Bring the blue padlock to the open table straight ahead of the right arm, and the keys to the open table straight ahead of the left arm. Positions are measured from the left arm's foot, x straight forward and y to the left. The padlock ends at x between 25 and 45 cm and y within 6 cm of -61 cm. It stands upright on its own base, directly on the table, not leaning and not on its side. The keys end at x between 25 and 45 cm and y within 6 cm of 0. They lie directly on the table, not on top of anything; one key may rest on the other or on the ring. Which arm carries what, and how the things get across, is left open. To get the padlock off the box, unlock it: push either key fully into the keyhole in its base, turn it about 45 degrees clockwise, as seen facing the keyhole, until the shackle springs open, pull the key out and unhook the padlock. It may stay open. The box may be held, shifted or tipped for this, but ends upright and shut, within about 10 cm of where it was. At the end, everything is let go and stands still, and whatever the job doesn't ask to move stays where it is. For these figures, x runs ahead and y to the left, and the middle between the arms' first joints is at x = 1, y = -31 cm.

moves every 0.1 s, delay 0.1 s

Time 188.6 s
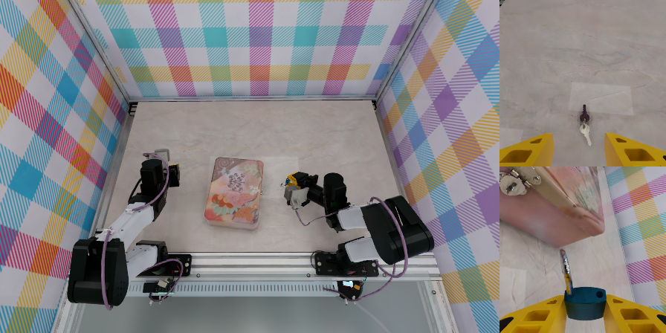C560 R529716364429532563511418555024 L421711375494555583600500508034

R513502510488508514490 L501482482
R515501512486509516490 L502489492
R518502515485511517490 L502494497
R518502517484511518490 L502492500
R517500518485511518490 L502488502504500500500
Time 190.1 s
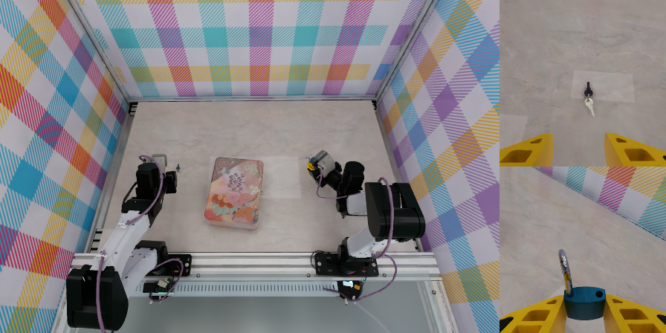C560 R553713382448528581578476558024 L421709368493561579600501508034

R523516518481512516490 L502486504505500499500
R522521514484509512490 L501489504504500500500
R522524512487507509490 L501493503
R520526508490504506490 L501497502
R518526506494501504490 L501497502
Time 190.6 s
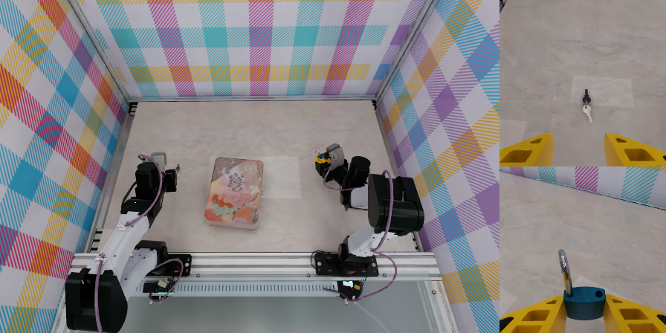C560 R561718387456533583588497548024 L421706368493558581600500508034

R517523507497499502490 L500497502
R517518508501497501490 L500497502
R515512510503496500490 L500497502
R513509510505496499490 L500497502
R510508508505495498490 L501497502
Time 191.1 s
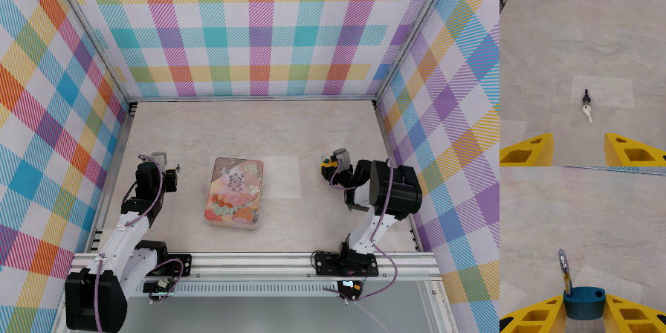C560 R569728388457538582590505544024 L421706368493558581600500508034

R506505506505495498490 L500497502
R505505506504495498490 L500498502
R505504506504496498490 L500498502
R506507506503496499490 L501498502
R507508505502496499490 L501498502
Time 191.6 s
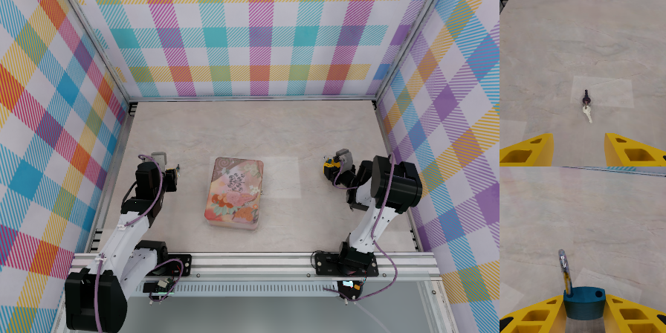C560 R572730389457537582589504545024 L421706368493558581600500508034

R506509505502496499490 L500498502
R505508504503496498490 L500498502
R503507503502496498490 L500498502
R502505503502496498490 L500498502
R501503503502497499490 L500498502
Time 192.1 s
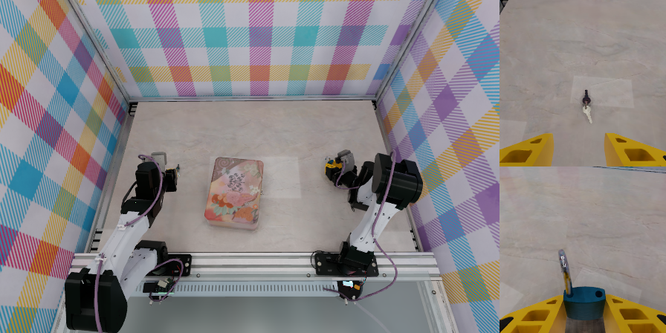C560 R574732389456536582589504545024 L421706368493558581600500508034

R501503503502497499490 L500498502
R501504503502497499490 L501498501
R501504502501497499490 L501499501
R501505502501497499490
R500505502501497499490
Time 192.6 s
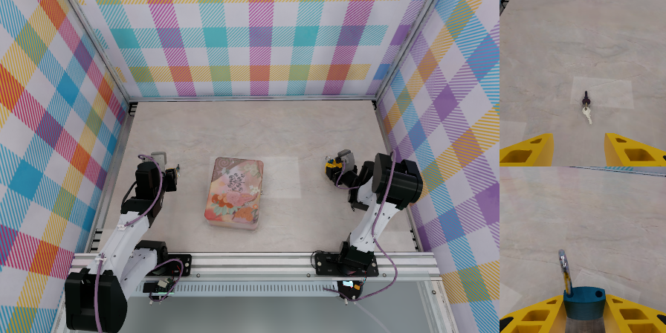C560 R574731389456536583589503546024 L421706369493557582600500508034

R501505502501497499490
R501505502501497499490
R501505502501497499490
R500505502501497499490
R501505502501497499490
R500504502
R500502502
R501502502
R500502502
R501502502
R501502502
R501502502
R500503502
R500503502
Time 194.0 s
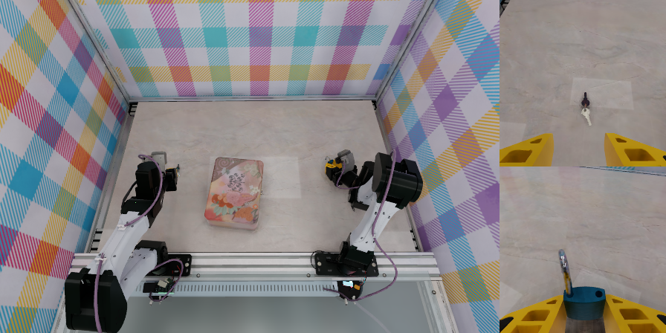C560 R574732390456536582588503547024 L421705369493557582600500508034

R500503501
R500502501
hold
R500504501
R500507501
R501509501
R501509501
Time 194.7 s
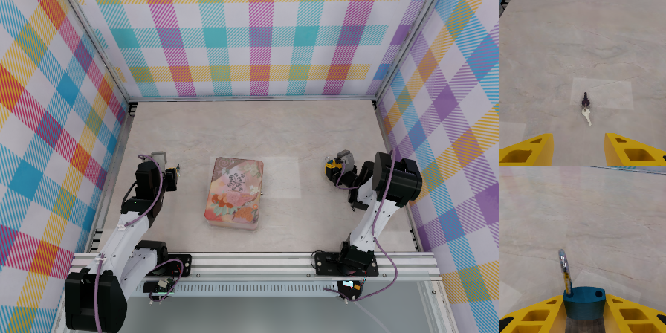C560 R574733390455536582588503547024 L421705369493557582600500508034

R501508502
R500507502
R500507502
R500508501
R500508502
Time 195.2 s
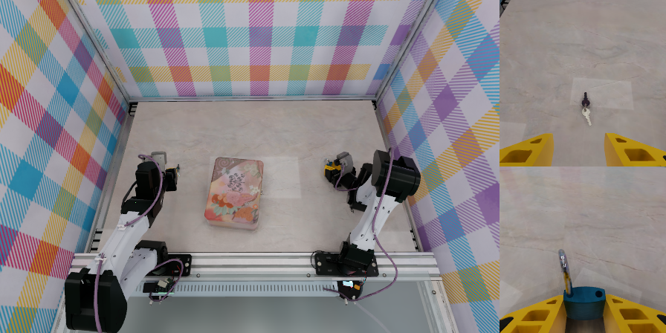C560 R574736390455536582588503547024 L421705369493557582600500508034

R500510500
R500513499
R500500500500500500490
R500500500500500500490
hold
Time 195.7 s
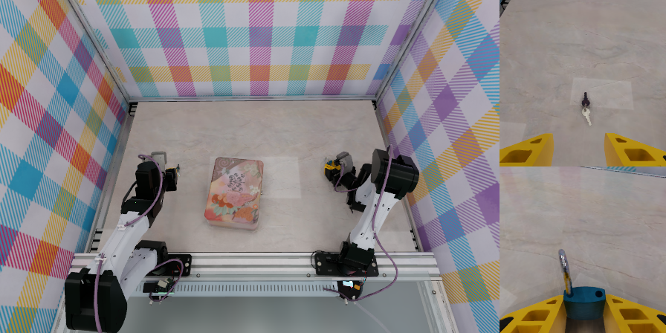C560 R574736391455532583588499548024 L421705369493557582600500508034

hold
R500501499499500500514
R500501499499500500507
hold
hold
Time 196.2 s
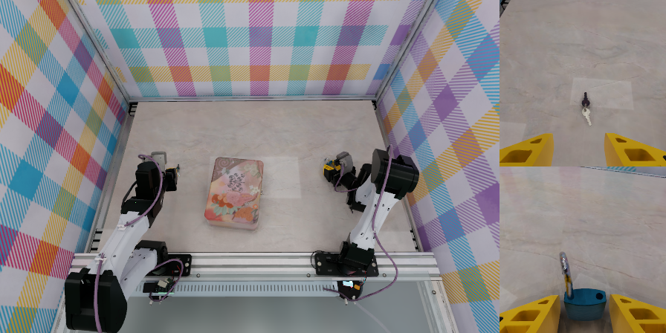C560 R574736391455532583588499548033 L421705369493557582600500508034

hold
hold
hold
R500501499499500500514
R500501499499500500514
R500501499499500500509
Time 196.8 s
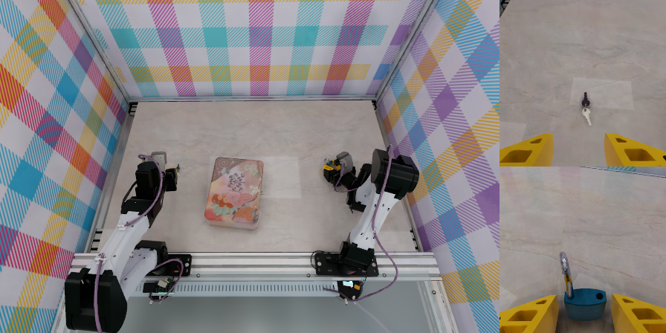C560 R574736391455532583588499548041 L421705369493557582600500508034

hold
hold
hold
R500500500499500500510
R500499500500500500510
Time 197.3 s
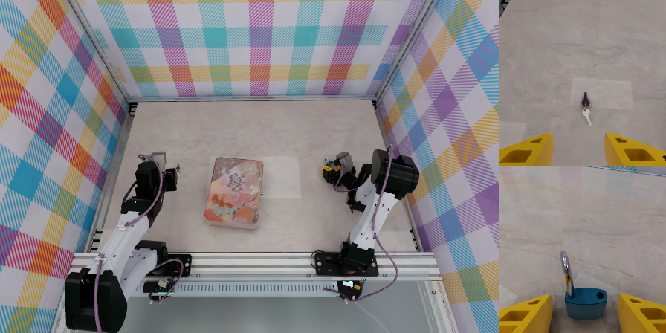C560 R574736391455533583588499548047 L421705369493557582600500508034

R503493496500500500506
R505487492
R507479487
R506476484
R505472481
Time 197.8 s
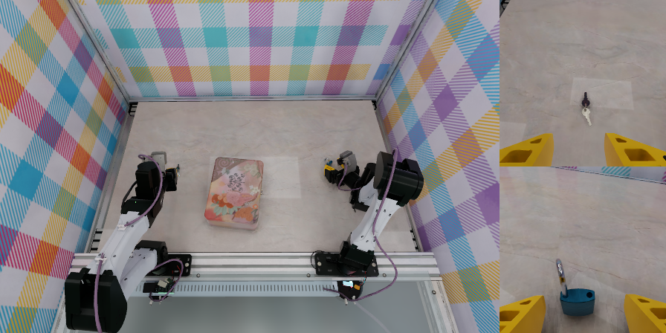C560 R577730389456532584588498547055 L421705369493557582600500508034

R504470480498498502500
R503466477497498502500
R502465476496498503500
R502466474494497504500
R502469474492497504500
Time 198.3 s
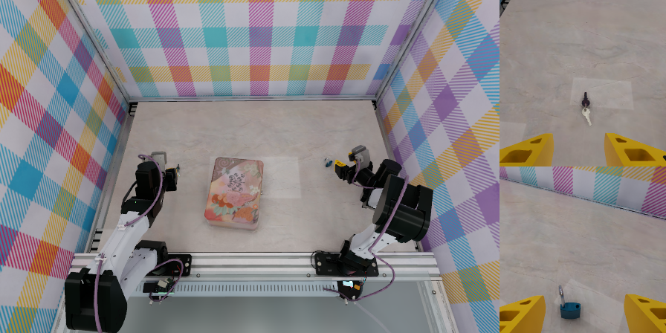C560 R581712383458529586589493545055 L421705369493557582600500508034

R499484482492497505500
R496495491493497504500
R494507495494497505500
R496507498496497504500
R498502501499498502500
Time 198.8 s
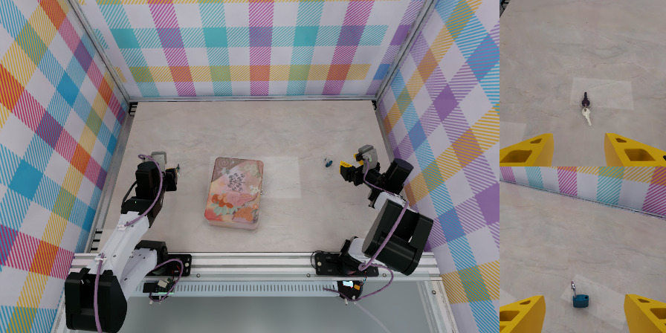C560 R582705378457532584589498546055 L421705369493557582600500508034

R499501502
R499501502
R499501502
R499501502
R499501502
R499500502
R499500502
R500500502
R500501502
R500501502
R500501502
R500500502
R500500502
R500500502
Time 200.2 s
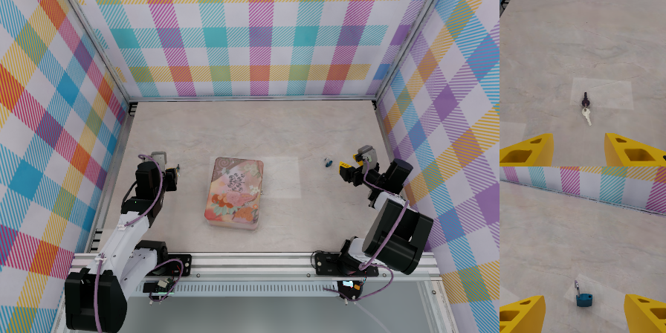C560 R581706378456533584588499547055 L421705369493557582600500508034

R500499502
R500499502
R500499502
R501499502
R500499502
R500499502
R501498502
R501498502
R501498502
R501498502
R501498502
R501498502
hold
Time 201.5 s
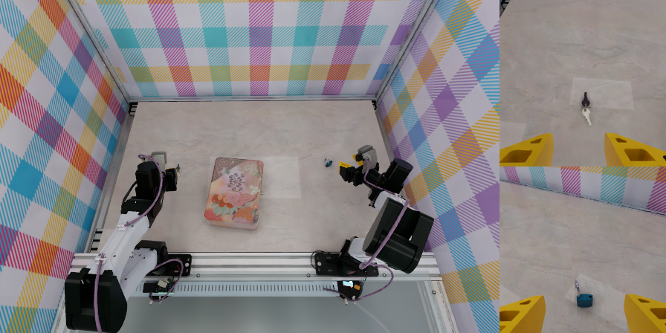C560 R581706378455532583588500547055 L421705369493557582600500508034

hold
hold
hold
hold
hold
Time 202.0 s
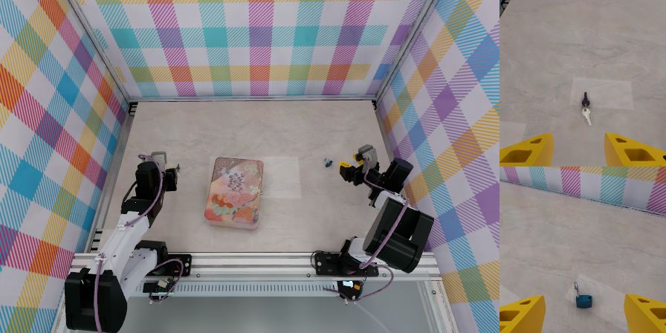C560 R581705378455532583588499548055 L421705369493557582600500508034

done
